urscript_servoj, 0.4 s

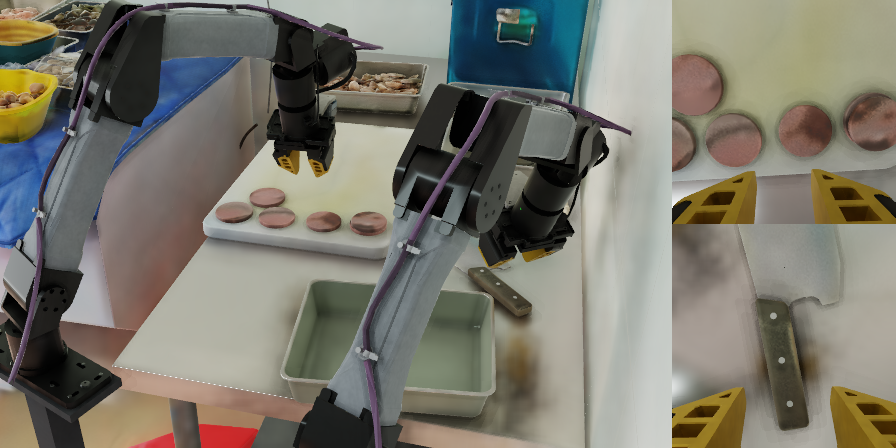R joints -3 128 106 -55 -20 -54, 485 -195 73, 23 33 -92, 80 -59 -1, 45. L joints -13 122 110 -64 -8 -32, 463 146 123, 27 8 -96, 33 -94 1, 27. Camera -421 -526 687, 70 49 -52, 57 -82 0
servoj([-0.0502, 2.2260, 1.8496, -0.9618, -0.3466, -0.9368]) # right
rq_move(132) # right
servoj([-0.2300, 2.1282, 1.9182, -1.1123, -0.1409, -0.5508]) # left
rq_move(181) # left

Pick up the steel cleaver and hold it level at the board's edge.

servoj([-0.0519, 2.2525, 1.8828, -0.9716, -0.3882, -0.9573]) # right
rq_move(135) # right
servoj([-0.2487, 2.2077, 2.0110, -1.1561, -0.1614, -0.6049]) # left
rq_move(188) # left
